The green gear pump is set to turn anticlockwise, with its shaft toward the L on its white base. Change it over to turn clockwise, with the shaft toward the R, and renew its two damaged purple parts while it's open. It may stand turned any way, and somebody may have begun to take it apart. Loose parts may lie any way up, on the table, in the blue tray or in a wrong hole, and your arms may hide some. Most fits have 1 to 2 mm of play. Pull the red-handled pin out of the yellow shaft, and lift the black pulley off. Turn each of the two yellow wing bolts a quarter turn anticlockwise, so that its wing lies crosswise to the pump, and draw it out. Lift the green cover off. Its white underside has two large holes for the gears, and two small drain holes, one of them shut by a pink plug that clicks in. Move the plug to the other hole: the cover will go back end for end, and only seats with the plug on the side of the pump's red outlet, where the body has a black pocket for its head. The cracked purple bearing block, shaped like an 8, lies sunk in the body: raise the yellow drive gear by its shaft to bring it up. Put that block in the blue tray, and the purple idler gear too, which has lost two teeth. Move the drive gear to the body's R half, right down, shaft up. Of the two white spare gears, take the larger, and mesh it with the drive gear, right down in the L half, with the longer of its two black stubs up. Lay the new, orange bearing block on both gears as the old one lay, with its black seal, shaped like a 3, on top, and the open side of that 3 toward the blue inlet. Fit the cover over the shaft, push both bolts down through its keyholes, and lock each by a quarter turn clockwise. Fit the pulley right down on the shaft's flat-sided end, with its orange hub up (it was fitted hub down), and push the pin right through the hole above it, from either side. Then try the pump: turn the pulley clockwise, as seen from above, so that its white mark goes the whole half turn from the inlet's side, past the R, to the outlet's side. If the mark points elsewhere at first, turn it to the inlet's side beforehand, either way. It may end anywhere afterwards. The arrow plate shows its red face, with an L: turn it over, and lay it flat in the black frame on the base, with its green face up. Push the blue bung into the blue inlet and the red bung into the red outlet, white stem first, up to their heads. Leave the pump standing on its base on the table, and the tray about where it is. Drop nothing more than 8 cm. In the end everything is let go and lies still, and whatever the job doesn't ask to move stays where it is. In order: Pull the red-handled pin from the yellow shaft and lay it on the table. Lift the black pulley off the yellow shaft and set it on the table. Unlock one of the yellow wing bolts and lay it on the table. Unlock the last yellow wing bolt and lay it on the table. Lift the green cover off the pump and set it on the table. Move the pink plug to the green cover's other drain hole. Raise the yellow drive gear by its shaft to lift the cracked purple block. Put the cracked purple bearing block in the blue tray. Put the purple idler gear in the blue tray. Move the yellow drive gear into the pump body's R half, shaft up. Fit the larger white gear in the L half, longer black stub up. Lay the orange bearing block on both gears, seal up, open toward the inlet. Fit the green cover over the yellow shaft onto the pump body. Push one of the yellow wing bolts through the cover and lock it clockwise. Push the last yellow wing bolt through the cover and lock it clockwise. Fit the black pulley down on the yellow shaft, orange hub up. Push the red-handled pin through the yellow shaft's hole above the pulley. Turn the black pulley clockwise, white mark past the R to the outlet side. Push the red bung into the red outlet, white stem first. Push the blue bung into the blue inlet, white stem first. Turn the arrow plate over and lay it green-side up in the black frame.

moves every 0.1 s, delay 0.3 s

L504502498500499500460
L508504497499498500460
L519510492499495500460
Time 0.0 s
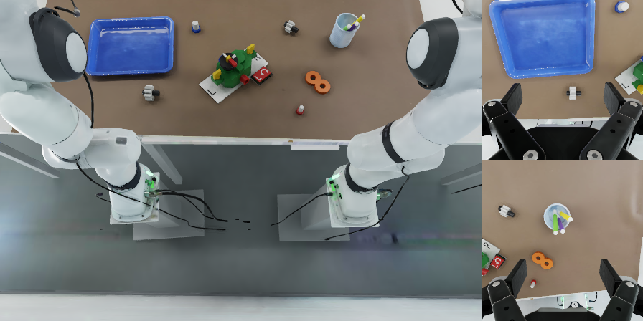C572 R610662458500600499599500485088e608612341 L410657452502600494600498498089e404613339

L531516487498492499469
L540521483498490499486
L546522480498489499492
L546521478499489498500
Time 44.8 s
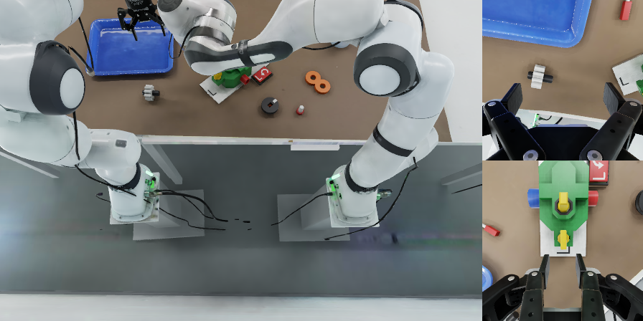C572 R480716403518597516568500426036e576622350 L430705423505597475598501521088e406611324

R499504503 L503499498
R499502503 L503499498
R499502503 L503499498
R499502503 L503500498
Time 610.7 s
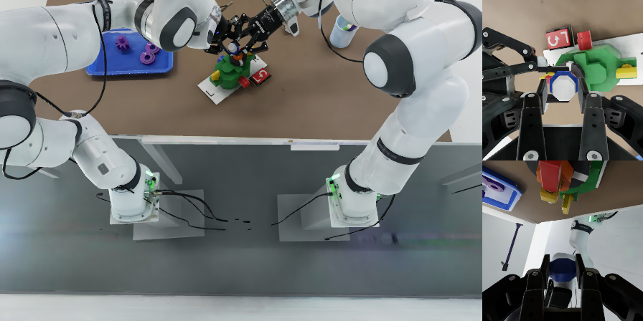C572 R498704412421542455557523421035e588616345 L497698410537591521420542456037e391612316

L496492499
L492482496
L488473493
L476467492499499500500
L464463492
L463468493500498500500
R499501501 L455477497500498499500
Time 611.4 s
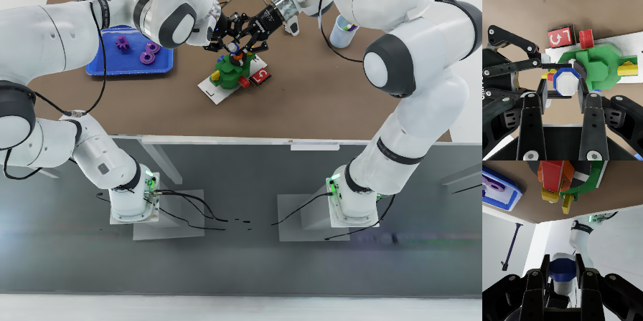C572 R498704412421542455557523421035e588616345 L497694411537591521421542456037e390612315

R498501502501499500490 L451488501499497499500
R497501503502498500490 L446496504499497499500
R497501503 L456501501
R495503506504496501490 L456501500499500500500
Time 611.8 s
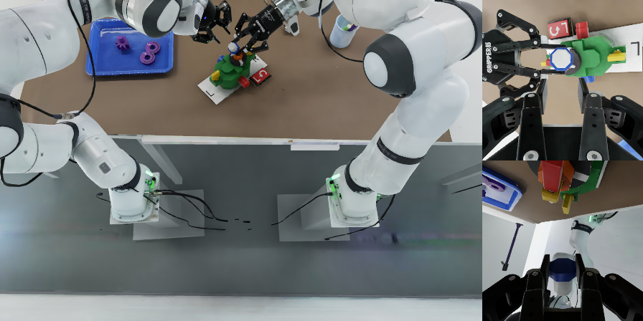C572 R498704412421542455557523421035e588616345 L489687412537591521423542452037e385614311

R493505508506495502490 L455500500499500500500
R491506510508493503490 L449500502499500500500
R493507510507494502490 L458499500
R491508512508493503490 L457499499500500499500
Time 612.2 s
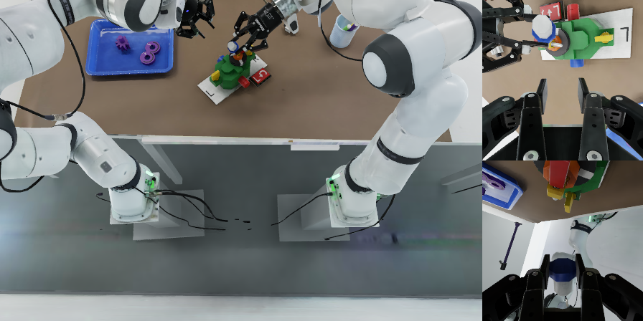C572 R497703413422543455559526423035e587616345 L476687417536591521426542447037e381615308

R489509514510491503490 L456499499499500499500
R487510516512489504490 L451500500499499499500
R489509513510491503490 L460499497
R486512516512489504490 L460499498500500499500
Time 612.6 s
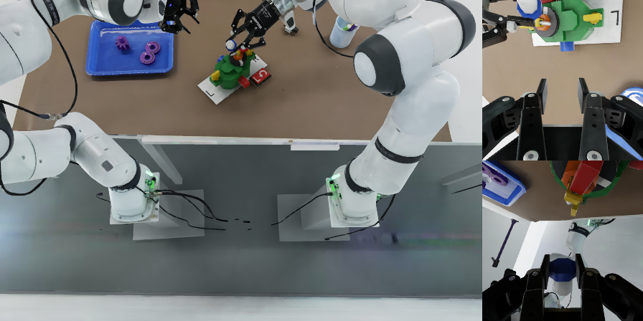C572 R495704415424544453563534430035e583619348 L464687421536591521428541444037e379616306

R483515519515487506490 L459499498500500499500
R485512516512489505490 L467499496
R483516519513487505490 L473499494
R481518520516485506490 L479498492500503499500
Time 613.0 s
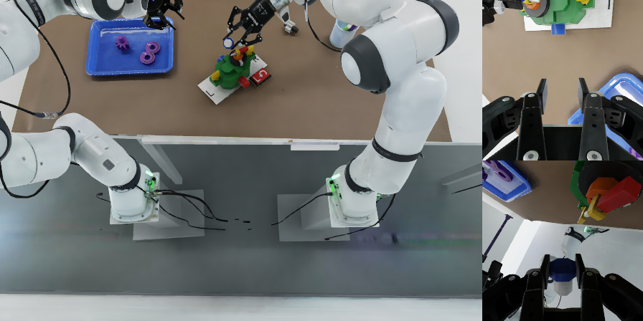C572 R492705419427547451568544441035e578622351 L452687425535591522431541440037e378617304

R478521524518483507490 L486498490500503499500
R476524526520482507490 L490498489500503499500
R476528526520481507490 L493497489501503500500
R475530527520481508490 L495497488501504500500
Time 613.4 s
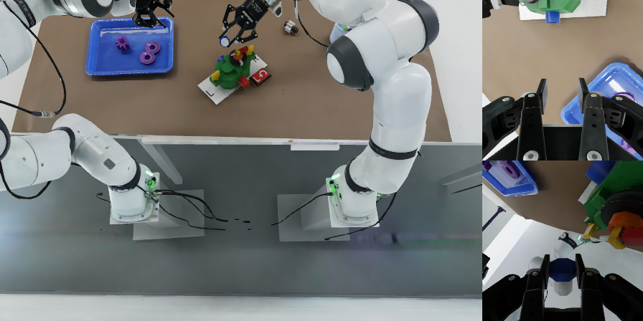C572 R489709424430550449571554455035e573627355 L447688427536591522432541439037e377618303

R475532527520480508490 L495497488501504500500
R476533527520480508490 L495497488501504500500
R476535527520480508490 L495497488501504500500
R475536527520481508490 L495497488501504500500
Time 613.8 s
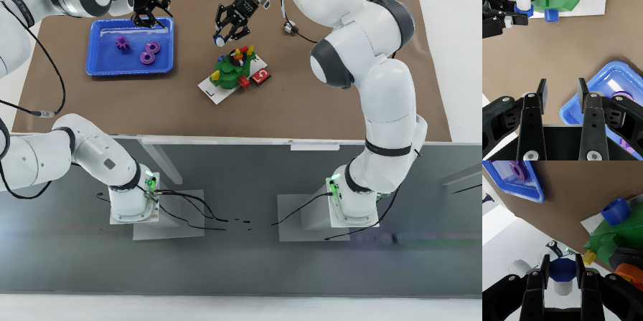C572 R483716431436556448573566481035e567635362 L446688427536591521432541439037e377618303

R474538527520481508490 L496497490501503499500
R474540528521481508490 L497498492
R474541528520482508490 L498500495
R475539526519485508490 L499501497
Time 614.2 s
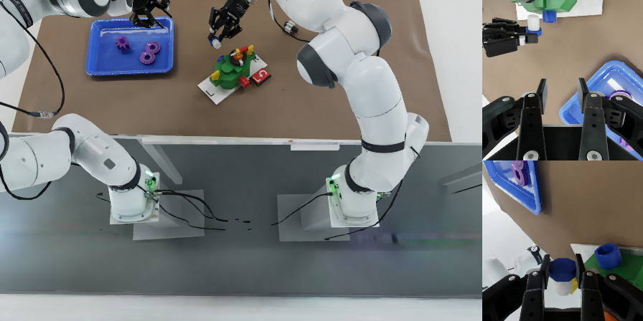C572 R478727439442563448568572512035e562647369 L445687425535591521431541441037e376618302

R478530521515488507490 L500502499
R483526516512491506490
R486521512511492505490
R488515509508495504490
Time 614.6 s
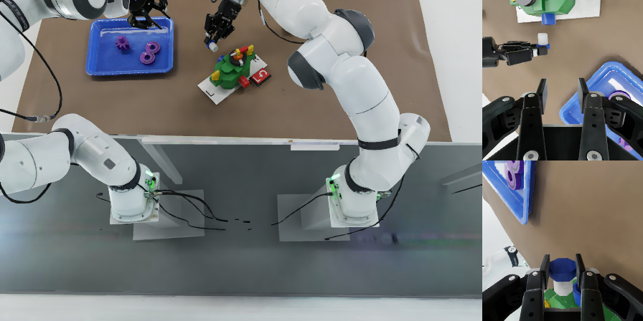C572 R474737445446568450561572533035e559656374 L444687424537591521431542441037e374619300

R492509503506497503490
R496505499504498503490
R498503496503499503490
R499502494503500502490
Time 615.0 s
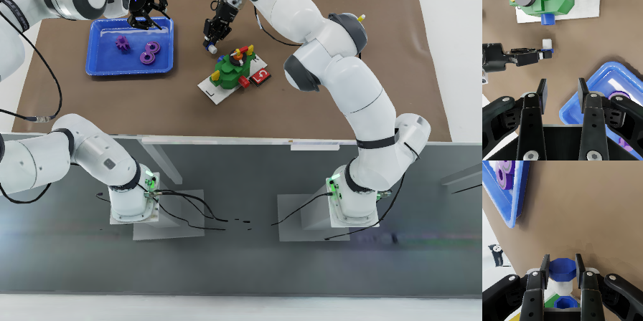C572 R472743447448570451555571544035e558662376 L444687424537591521431542441037e374619300

R501502492502501502490
R501500490
R502498487
R500497487
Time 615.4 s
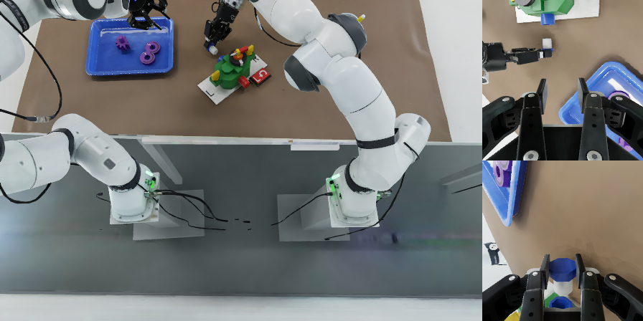C572 R473744447449571451554570546035e558661376 L444687424537591521431542441037e374619300

R498497489
R496498491
R496499492
R496499493
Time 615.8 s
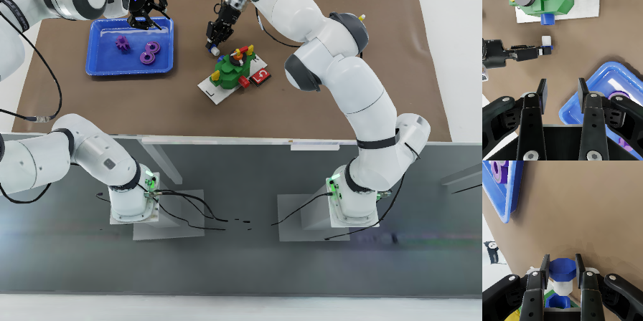C572 R475744446449571451554571545035e558660375 L444687424537591521431542441037e374619300

R496499494
R495499494
R495499494
R495499494
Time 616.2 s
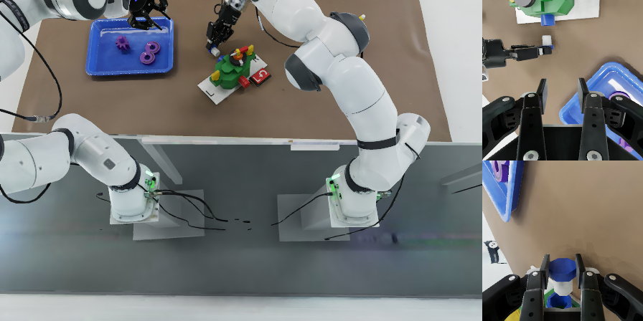C572 R475744445448570451554571545035e558659374 L444687424537591521430542441037e374619300

R495499494
R495499494
R496499493
R499499494
R501500496
R502501499
R503502501
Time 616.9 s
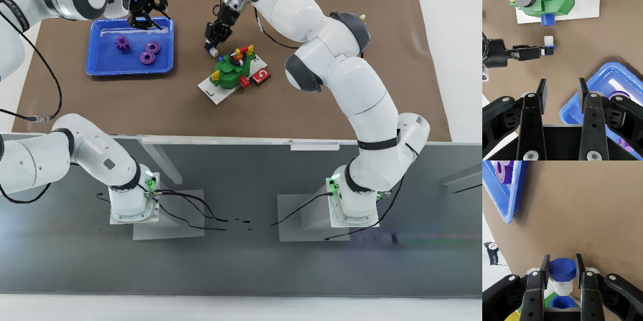C572 R473743444448571453554570547034e557657373 L444687424537591521431542441037e374619300

R502503501
R502503501
R501502501
R501502501
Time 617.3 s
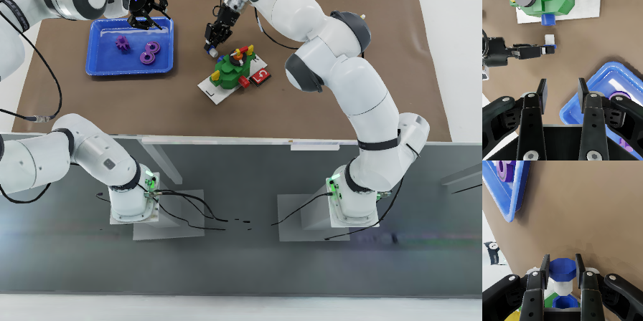C572 R473743444447571453554571546034e557656372 L444687424537591521431542441037e374619300

R501502501
R501502501
R501502501
R501501501
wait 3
R503500499
R506500496498500499490
R506499496
R506499494
R506498493
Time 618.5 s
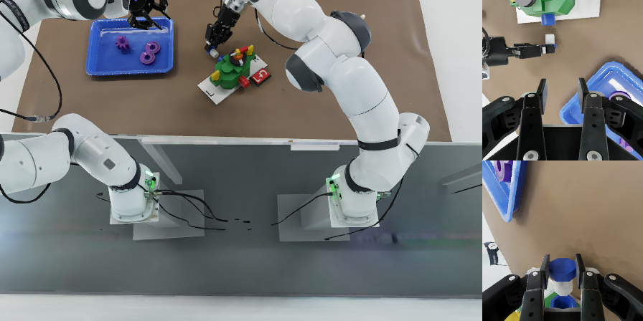C572 R474744444448571453554570546034e557656372 L444687424537591521431542441037e374619300

R507498491
R507498491
R506498491
R505498492
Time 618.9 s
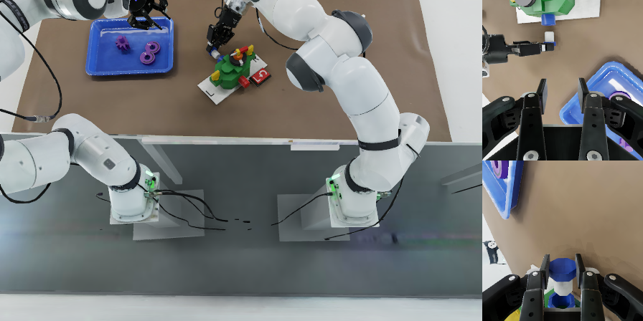C572 R476744442448571452554571545034e558654372 L444687424537591521431542441037e374619300

R503499494
R502500496
R501500497
hold
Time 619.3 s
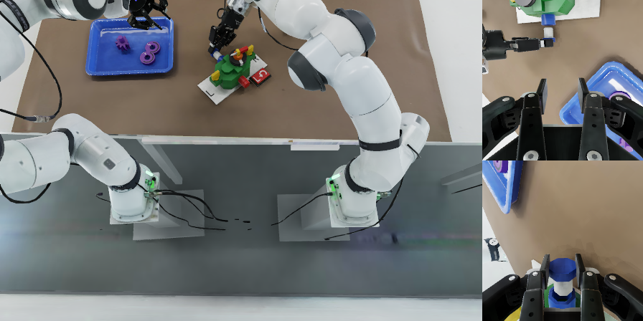C572 R477744441448570451554571545034e558652371 L444687424537591521431542441037e374619300

hold
hold
hold
hold
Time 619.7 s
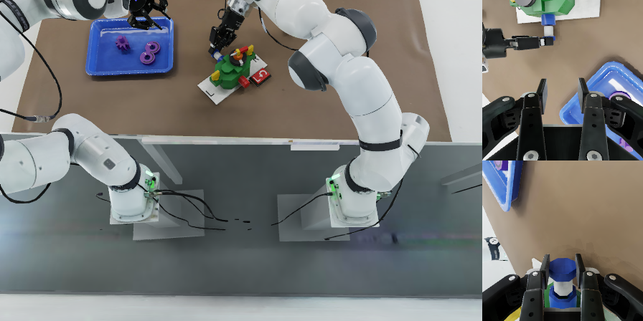C572 R478744440448570451554571545034e558652370 L444687424537591521431542441037e374619300

hold
hold
R502500500
R503501499
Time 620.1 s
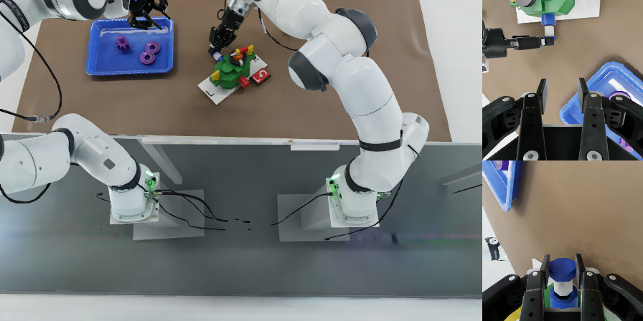C572 R477744439448570452554571545034e558651370 L444687424537591521431542441037e374619300

R504500498
R504500497
R505500496
R503500497
